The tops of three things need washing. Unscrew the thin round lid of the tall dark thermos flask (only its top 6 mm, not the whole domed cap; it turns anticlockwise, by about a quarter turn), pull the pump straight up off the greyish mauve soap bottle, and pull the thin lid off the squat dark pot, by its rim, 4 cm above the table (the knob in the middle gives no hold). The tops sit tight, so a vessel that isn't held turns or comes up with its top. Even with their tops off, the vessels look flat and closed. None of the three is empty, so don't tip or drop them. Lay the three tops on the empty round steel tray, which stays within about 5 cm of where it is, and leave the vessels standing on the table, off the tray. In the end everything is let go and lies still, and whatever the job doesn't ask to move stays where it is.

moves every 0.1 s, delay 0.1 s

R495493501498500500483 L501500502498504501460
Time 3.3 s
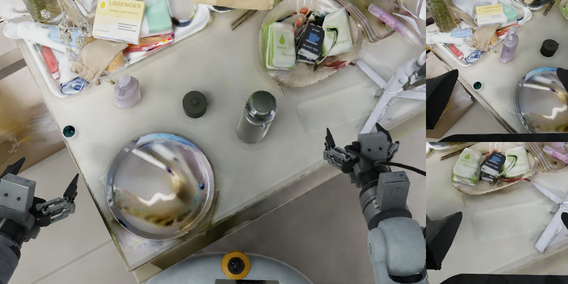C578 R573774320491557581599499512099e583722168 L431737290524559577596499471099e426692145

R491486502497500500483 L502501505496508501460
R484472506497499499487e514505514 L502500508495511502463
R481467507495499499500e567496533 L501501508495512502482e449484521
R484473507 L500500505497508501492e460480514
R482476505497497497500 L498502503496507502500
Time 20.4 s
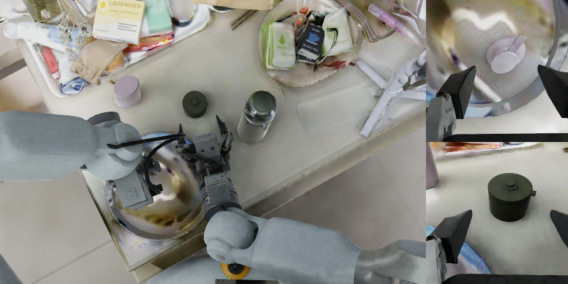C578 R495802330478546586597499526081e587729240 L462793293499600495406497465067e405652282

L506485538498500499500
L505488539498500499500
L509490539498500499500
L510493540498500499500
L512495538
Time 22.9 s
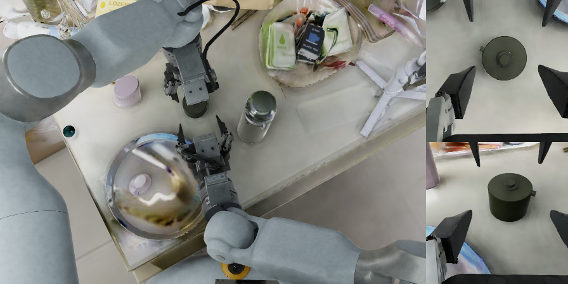C578 R495802330478546586597499526081e586729240 L490792336504598480405498468067e440663299

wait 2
R498505508500501500493 L502506498
R496509515500501500493 L502513497499498500500
R498507513500500500494 L501511497
R501506513 L500507500
R499507512 L500505501
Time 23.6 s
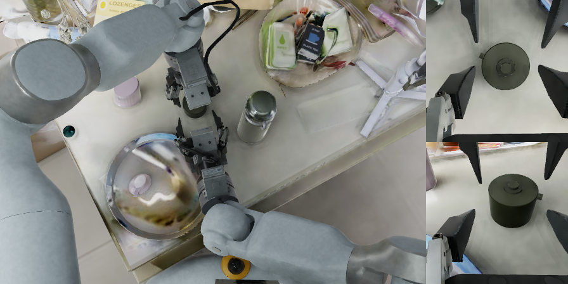C578 R493805334478546586597499526075e584729242 L490796334505598479406497467067e441665299

R498505513 L500506500500498500500
R499504511 L500506500
R500503507 L499503501
R500502506 L500502500
R499502505
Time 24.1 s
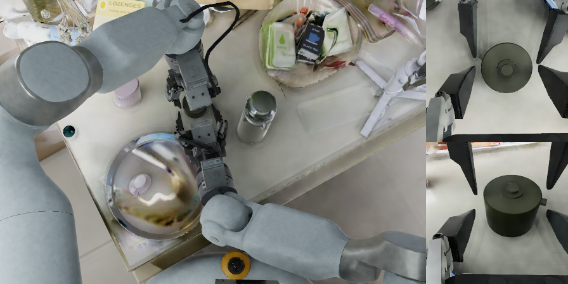C578 R492807338478546586597499525075e581729243 L490798334505598479406497465067e442667299

R499502507 L500501500501499500500
R499503507 L500501501
R499502507 L499501500500499500500
R500501505
R501500503500500500460 L499501500500499500469
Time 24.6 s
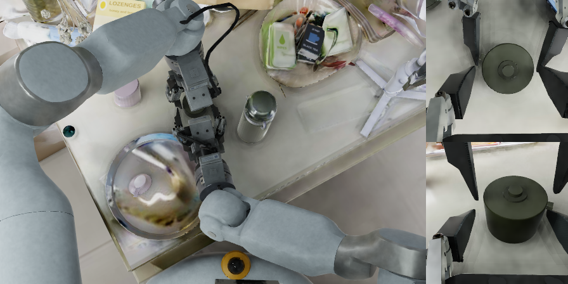C578 R492808340478546586597499525075e579729244 L491798334505598480407498464067e442667298

R501500502500500500460 L499501500500499500469
R501500502500500500463 L499501500500499500477
R500499501500500500475 L500501499500500500483
R500499501500500500475 L501501499500500500483
R500499501500500500475 L500501499500500500483
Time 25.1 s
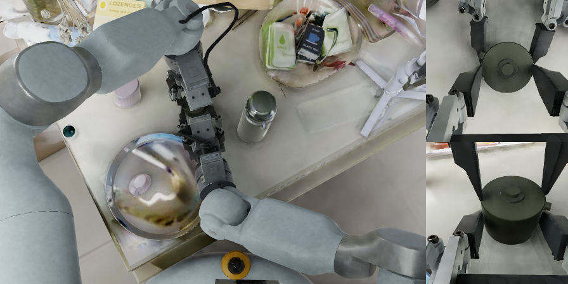C578 R492808341478546586597499525054e579729244 L490798334505598480407498463053e441667298

L500500499
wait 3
L501501499500500500514
L501501499500500500511
L500500499500500500509
hold
hold
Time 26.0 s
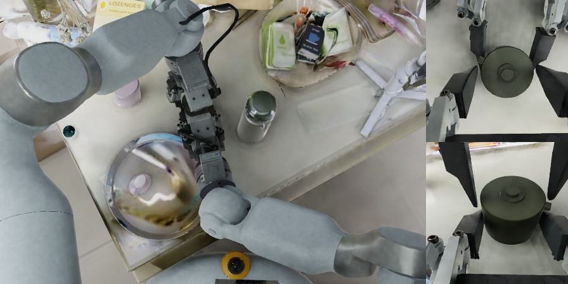C578 R492808341478546586597499525054e579729244 L491799334505598480407497464063e441667298

L499499502
hold
L499498501
L500497501
L500497500
hold
L500500499499500500473
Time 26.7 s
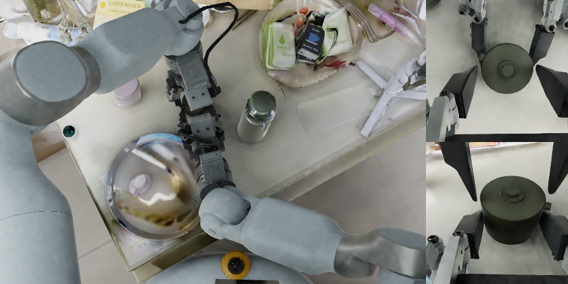C578 R492808341478546586597499525054e579729244 L490798334505598480407498463059e441666298

L501500499499500500473
L501500500500500500480
L500501498500500500494
L500501498
L500501498
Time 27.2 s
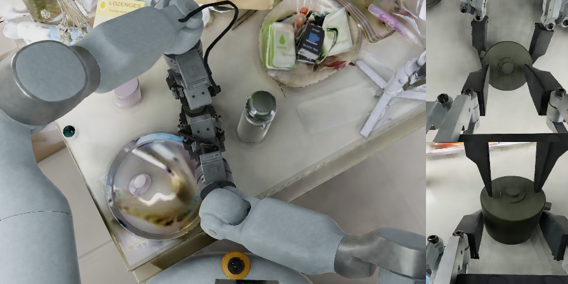C578 R492808341478546586597499525054e579729244 L490797335505598480407498463038e441666298

L500502498
L501502498
L501501498
L500501498
L500502498
L500502498
L501501498
L500501498
L500502498
L500502498499500500526
L500501498499500500526
L500501498500501500520
R500502498 L501500499500501500506
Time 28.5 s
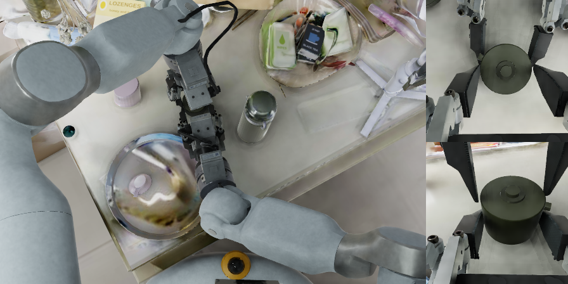C578 R492808341478546586597499525054e579729244 L490798334505598480407498464063e441666298

R500502498
R500502498
R500502499
hold
L500502501
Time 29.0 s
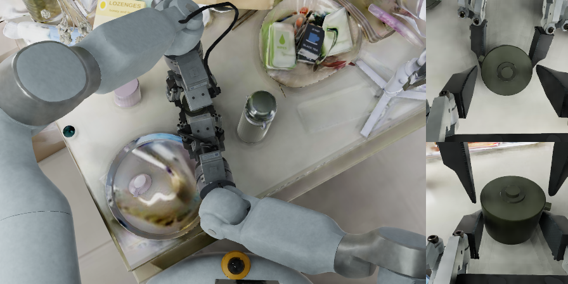C578 R492808341478546586597499525054e579729244 L490798334505598480407497464063e441666298

L500503501
L500503500
L500502499
L500501499500500500473
L500501499500500500473
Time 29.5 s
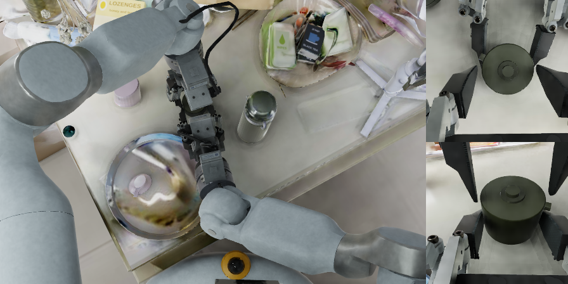C578 R492808341478546586597499525054e579729244 L490798334505598480407497464056e442667298

L500501499500500500480
L500501499500500500483
L500501499500500500483
L500501499500500500483
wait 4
L500500500500500500514
L500500500500500500508
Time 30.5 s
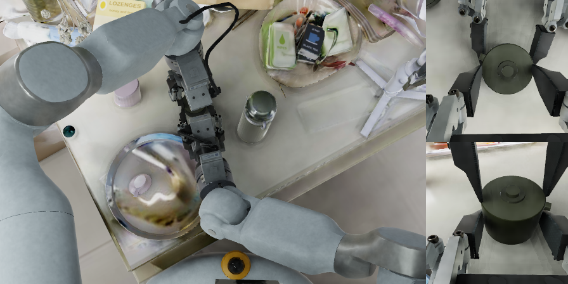C578 R492808341478546586597499525054e579729244 L491799334505598480407498464054e441667298

L500500500500500500506
hold
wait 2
L499500501502493501500
L499500501503487502500
L502499499503485502500
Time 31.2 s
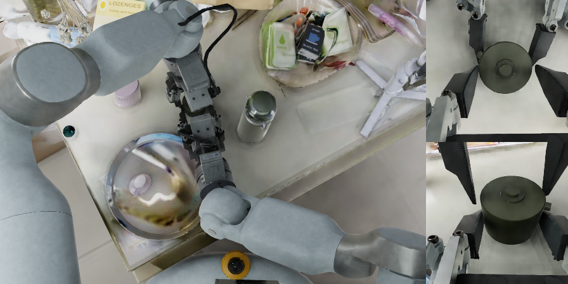C578 R492808341478546586597499525054e579729244 L490799334505599484412497452061e440666298

L503498500504485502500
L503498499502491501475
L503497499500498499475
L502498499500500499481
L502499498500500500484e503496502
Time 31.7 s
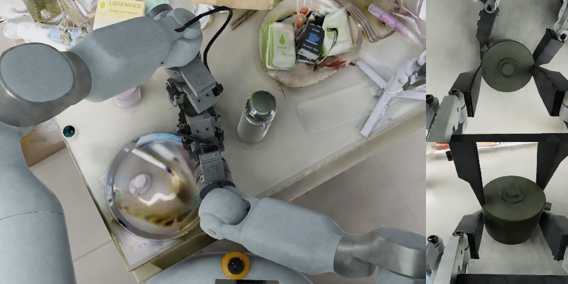C578 R492808341478546586597499526054e579729244 L490799335506599488418497443053e437665298

L502499498500501500484e504496502
L502499498499501500484
L502500498
L502500498
L502500499500500500485
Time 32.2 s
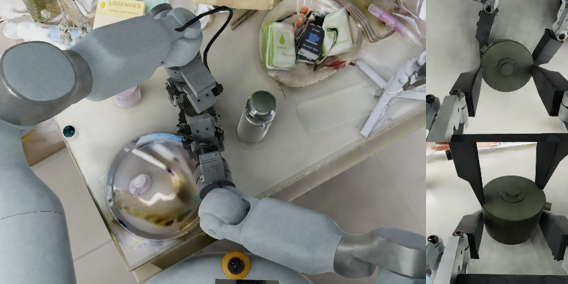C578 R492808341478546586597499525054e579729244 L490799335505599487418497443052e438665298

L502500499500500500485
L502500499500500499485
hold
hold
hold
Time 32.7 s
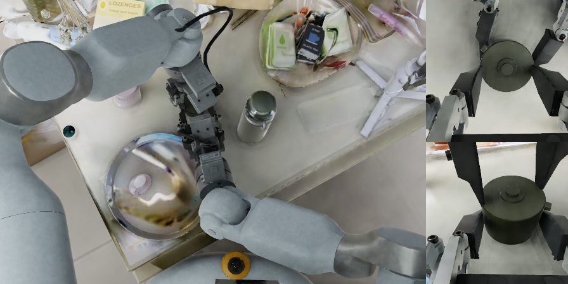C578 R492808341478546586597499525054e579729244 L490799335506599488418497443052e438664298

hold
R500503498
R501507496 L501499499
R501509495499500499490 L501498499
R502511494 L501497499
R503511494 L501494499
R504512493 L502491499e502490502
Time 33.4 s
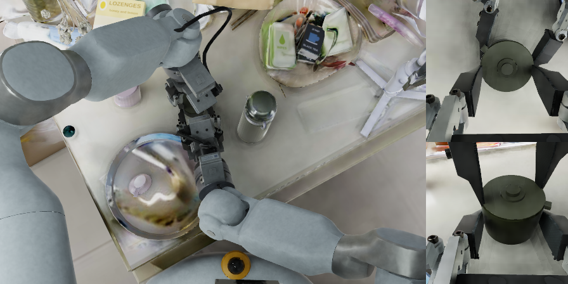C578 R491808341478545587597500525054e578729244 L490799335505599488418497443052e438663298

R504509495 L503488500e502487502
R503506496 L500488501
R503505497 L497489504
R503504497 L495491506
R503503498 L496493505
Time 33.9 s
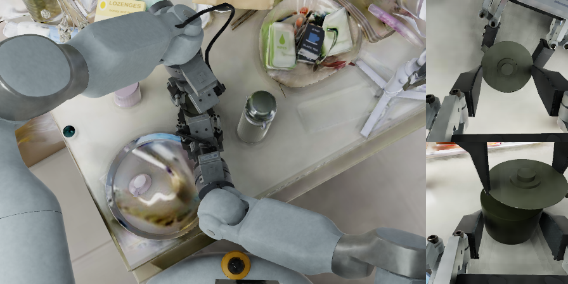C578 R491808341478546586597499525054e578729244 L491793333507599486417498444052e437659298

R503502498 L496493505
R502501499500500500490 L496492506
R502500500 L496492506
L497494506
L497497506
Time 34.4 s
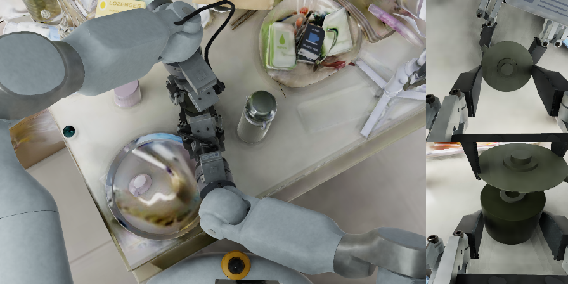C578 R492808341478546586597499525054e579729244 L491790333506599486417497444052e436657298

R499500498 L497498506
R499500498 L496498506
R499500498 L496498506
L496499506
L497499505
L498500504
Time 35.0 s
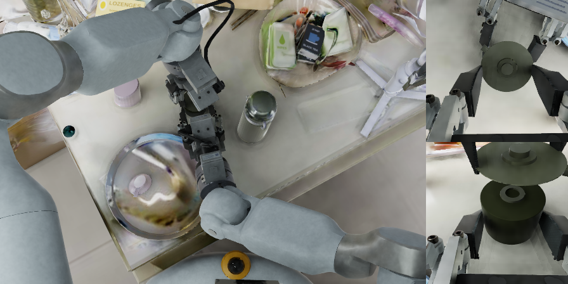C578 R492808341478546586597499525054e579729244 L491790334506599487418498443052e436657298

L499500502
hold
hold
hold
R500500500500500500528 L495494500500502500490
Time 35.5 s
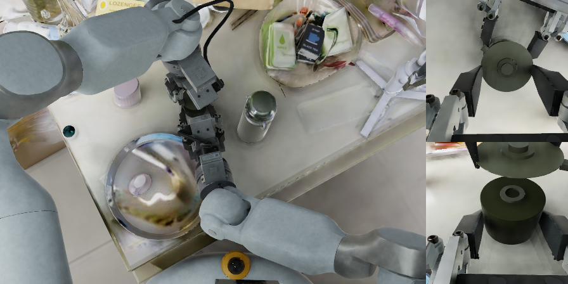C578 R492808341478546586597499525054e579729244 L491790334506599487418498443052e435655298

R500500500500500500528 L490488499500505500490
R500500500500500500525 L480484496500507501490
R500501500500500500509 L474483491499507501490
R501497495 L470483487499507500490
R503494490 L470483485500507500490
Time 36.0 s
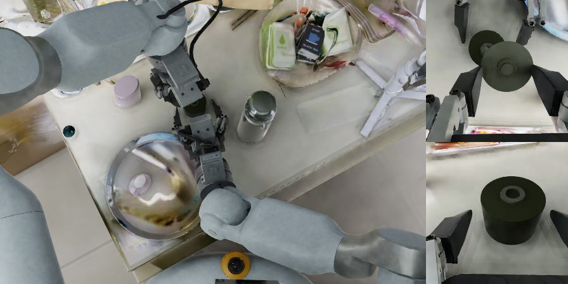C578 R492808340478546586597499525081e580729244 L480782333504599487412498452052e429649296

R502492488 L474485484499506500490
R502488484499500500500 L479485479499507500490
R504484479 L480484475499507500490
R503484478 L482486473499506500490
R504483475499498501500 L492491471499506500490
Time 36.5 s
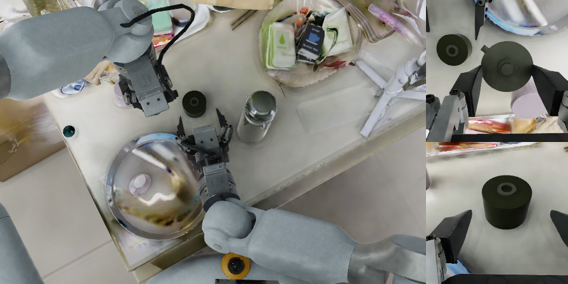C578 R495802332479547586597498525081e587728241 L468774325502599487408497462052e418641290

R506480472499497501500 L499496466499507500490
R508477470500496501500 L503497463499507499490
R502484479500497501500 L501499475499504499490
R506486480500495500500 L507506478499504500490
R512482477500492500500 L511513477500505500490
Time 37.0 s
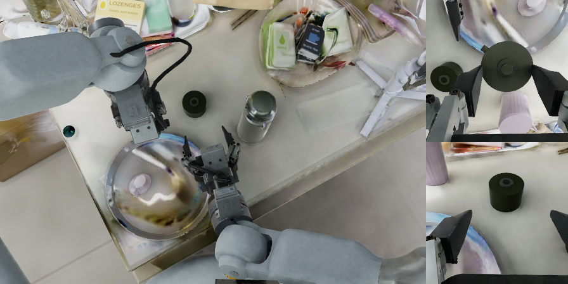C578 R498794320474547584595499530081e599725237 L467773313501599487405498470052e413637287

R518481473500490500500 L515518469499507500490
R508485482500493501500e526490491 L509513477498504500490
R513488486500494501500e527487490 L509516483499504500490
R522487486501492502500 L510523486500505500490
R532487484501491501500 L513529480499506500490
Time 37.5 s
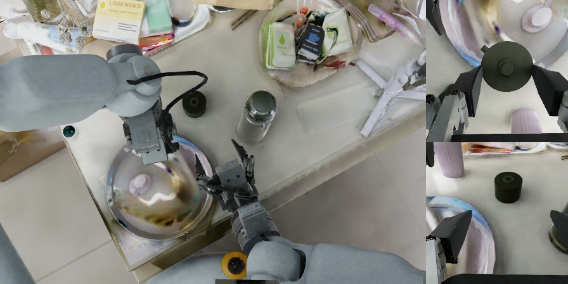C578 R506788310462547580590499544081e614718233 L473781304501599487402498479052e416641289

R519490489501494500500 L507519486498504500490
R519490494502493501500 L504521491499504500490
R525490495503489503500 L504528494500505500490
R539493497503489501500 L506534488499506501490
R523495499502493501500 L503522493499503501490
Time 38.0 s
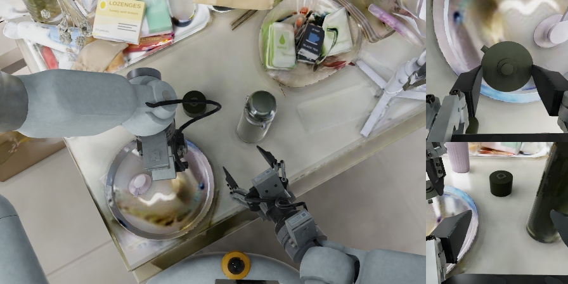C578 R519784306448543574582499558081e631705230 L476794299499599486401498488052e422650293

R520494507503493502500e517481494 L501523496499503500490
R522494512504490504500e516480495 L500530498500505500490
R534498519505491502500 L500533494499505501490
R522499514504494501500 L499521496499503501490
R514499515504496502500 L498509499500501500515
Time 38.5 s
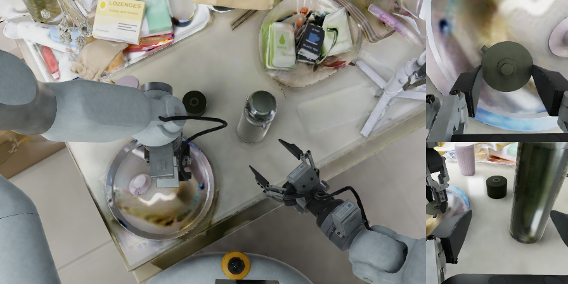C578 R529781310435535567572500570081e639695229 L477805298498599486400498495052e428658295

R509499514503496503500 L498503499500501500515e509496504
R511500517503497502500 L499502497499500500513e510495505
R509499514503497502500
R508500511503497502500 L498501500
R506500510
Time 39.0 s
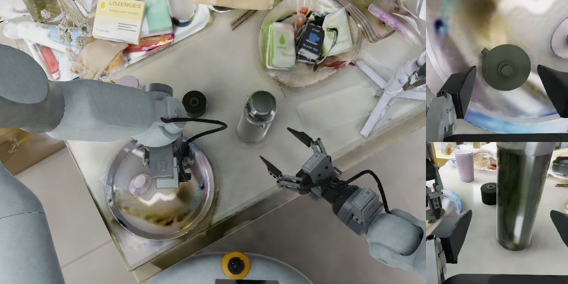C578 R532780314430529565567500574081e639694230 L477806298498599486400498495066e430658296

R505500509501499501500e499504496
R503498508502498502500e499504495 Le507496503
R505499508 Le507496503
R504500508501499501500 L499499502
R502499505
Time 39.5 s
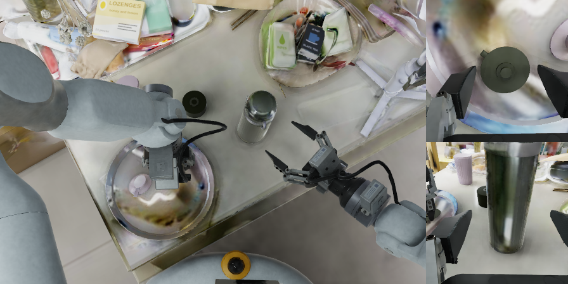C578 R534780317427527563565500576081e639694229 L477806297498599486400497495066e431657297

R501500504
R500499502
hold
hold
hold
